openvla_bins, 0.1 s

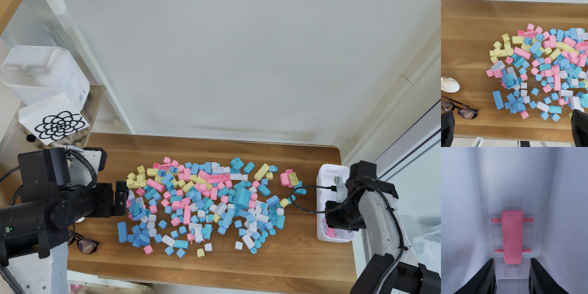R 335 223 835, 0 52 86, 99 11 -7, 29. L -257 98 626, 2 -3 100, 100 1 -2, 98. Camera 924, -2 -47 -88

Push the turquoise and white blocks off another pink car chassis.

124 124 120 128 128 128 77 128 128 128 128 128 128 255
